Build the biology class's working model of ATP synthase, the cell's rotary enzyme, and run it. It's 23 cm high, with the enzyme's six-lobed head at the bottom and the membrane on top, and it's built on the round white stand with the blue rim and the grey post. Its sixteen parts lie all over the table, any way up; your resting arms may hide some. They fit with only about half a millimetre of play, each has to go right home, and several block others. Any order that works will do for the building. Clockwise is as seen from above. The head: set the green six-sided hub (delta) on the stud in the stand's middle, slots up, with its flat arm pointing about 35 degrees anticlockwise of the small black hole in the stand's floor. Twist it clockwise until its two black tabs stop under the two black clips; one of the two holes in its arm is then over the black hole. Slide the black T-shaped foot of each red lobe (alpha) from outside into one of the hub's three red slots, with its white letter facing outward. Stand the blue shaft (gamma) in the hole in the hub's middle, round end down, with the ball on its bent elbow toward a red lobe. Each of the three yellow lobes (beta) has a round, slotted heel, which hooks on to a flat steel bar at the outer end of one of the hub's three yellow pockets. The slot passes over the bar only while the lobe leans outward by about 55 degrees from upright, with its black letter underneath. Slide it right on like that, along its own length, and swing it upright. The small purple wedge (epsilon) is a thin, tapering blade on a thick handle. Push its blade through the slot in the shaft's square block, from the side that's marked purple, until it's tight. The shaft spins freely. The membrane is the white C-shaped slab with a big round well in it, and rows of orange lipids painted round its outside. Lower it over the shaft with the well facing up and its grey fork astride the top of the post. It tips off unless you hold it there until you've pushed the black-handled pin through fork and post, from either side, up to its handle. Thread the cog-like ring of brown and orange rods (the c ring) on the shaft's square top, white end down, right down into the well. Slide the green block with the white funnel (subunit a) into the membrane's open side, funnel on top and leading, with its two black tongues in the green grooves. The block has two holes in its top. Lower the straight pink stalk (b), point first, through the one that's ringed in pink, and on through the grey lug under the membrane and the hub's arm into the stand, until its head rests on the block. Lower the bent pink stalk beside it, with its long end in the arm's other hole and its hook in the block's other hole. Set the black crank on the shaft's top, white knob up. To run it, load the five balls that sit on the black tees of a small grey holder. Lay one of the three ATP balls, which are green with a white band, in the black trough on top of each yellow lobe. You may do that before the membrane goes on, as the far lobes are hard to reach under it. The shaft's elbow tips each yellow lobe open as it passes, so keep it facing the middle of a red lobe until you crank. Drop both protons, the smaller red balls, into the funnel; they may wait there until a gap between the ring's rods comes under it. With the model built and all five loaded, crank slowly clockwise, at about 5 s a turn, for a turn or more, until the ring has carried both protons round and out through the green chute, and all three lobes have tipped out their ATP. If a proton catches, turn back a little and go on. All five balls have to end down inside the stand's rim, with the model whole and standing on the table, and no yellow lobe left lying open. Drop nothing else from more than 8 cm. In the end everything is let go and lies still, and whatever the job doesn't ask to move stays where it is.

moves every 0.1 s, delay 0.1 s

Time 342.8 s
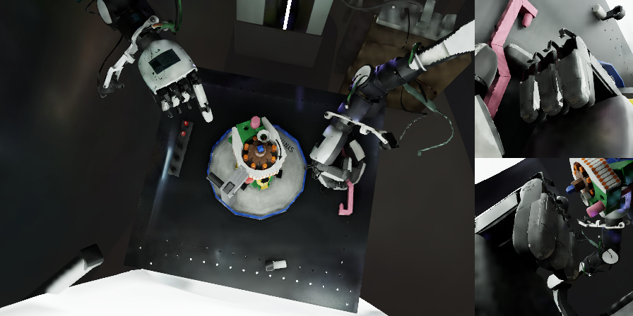C575 R481743342556579477461550577090 L563791312533582454418501442009

L499503502502500500495
L499503503
L499503503
L499503502
L499503502
L499503502
L499503502
L499503502
L499503502
L499490502
L499478502
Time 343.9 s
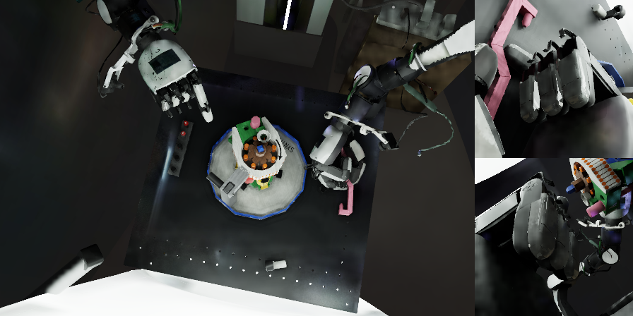C575 R481743342556579477461550577090 L563791312533583454418501442009

L500480501
L502484496
L503490495496500499495
L503492495496500499495
L502494495497500499495
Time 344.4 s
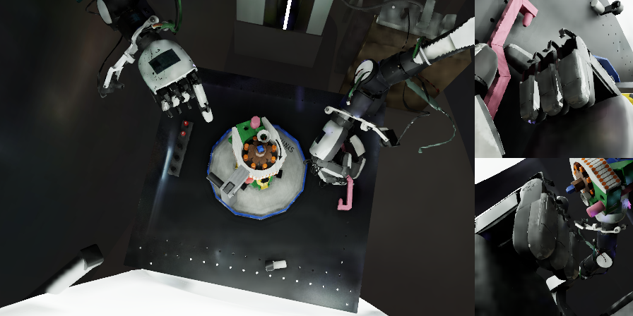C575 R481743342556579477461550577090 L563788315533584458418503443009

L502494495
L502495496
L501496497
L500497498
L500499499
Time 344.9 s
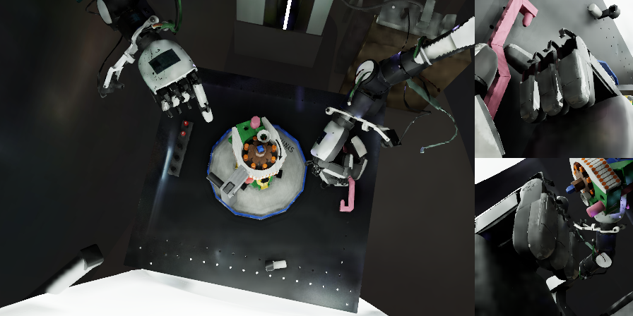C575 R481743342556579477461550577090 L563787314534583456418503443009

hold
hold
hold
R503502502505500494460 L498498502496503497495
R506505504511499487460 L496496503492506493495
R509509506519499479460 L492490507485511488495
